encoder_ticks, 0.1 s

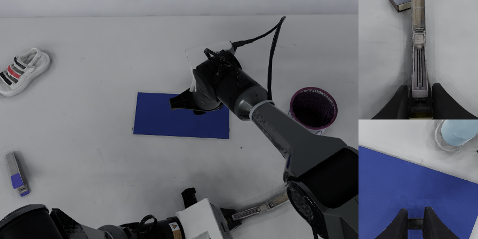R joints 32 130 -104 -5 54 20, 438 -44 39, 26 6 -96, 24 -97 0, 11. L joints -57 115 -37 18 -46 -9, 207 -89 14, 30 -81 -50, -94 -35 1, 18. Camera 1 8 868, 44 0 -90, -1 -100 0
2413,3522,870,1993,2659,2270,11,1404,3360,1623,2248,1527,1946,18

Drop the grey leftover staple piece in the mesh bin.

2412,3511,865,1996,2672,2265,6,1404,3360,1623,2248,1527,1946,4
